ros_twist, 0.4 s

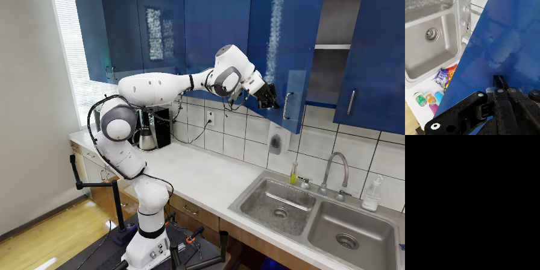R 443 -350 838, 62 -43 -66, 73 0 68, 0. Camera -500 -636 1080, 75 54 -37, 58 -81 0

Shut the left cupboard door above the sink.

twist: {linear: {x: 0.217, y: -0.097, z: 0.000}, angular: {x: 0.00, y: -0.02, z: 0.06}}
gripper: {position: 0.000}
